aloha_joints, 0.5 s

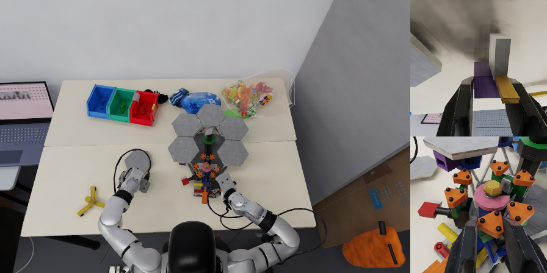R joints -38 -68 29 -33 82 30 -23, 321 -68 144, 76 53 -37, 58 -82 2, 22. L joints -76 62 -83 23 28 10 -72, 343 309 36, 20 50 -84, -94 35 -1, 24. Camera -16 -21 1102, 47 -2 -88, -1 -100 1
[-1.331, 1.074, -1.444, 0.408, 0.493, 0.180, -1.258, 0.29, -0.658, -1.194, 0.514, -0.585, 1.436, 0.521, -0.393, 0.26]

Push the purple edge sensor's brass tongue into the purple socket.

[-1.331, 1.074, -1.444, 0.408, 0.493, 0.180, -1.258, 0.00, -0.656, -1.186, 0.525, -0.574, 1.422, 0.512, -0.379, 0.00]
